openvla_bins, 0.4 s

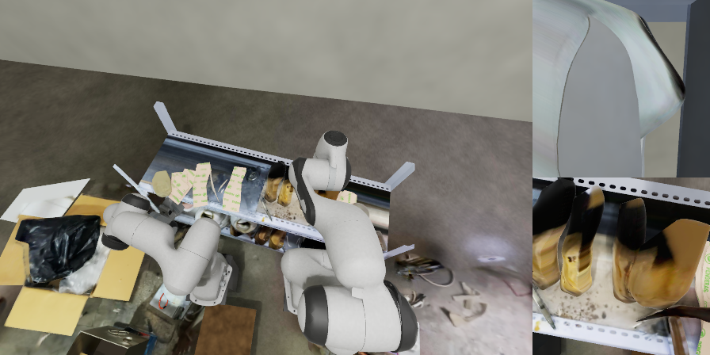R 204 7 975, -1 44 90, 100 7 -3, 77. L -511 111 1474, 46 -79 42, 2 -46 -89, 34. Camera 1527, 2 -46 -89

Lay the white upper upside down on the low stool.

128 128 128 128 128 128 253 128 128 128 127 128 128 52
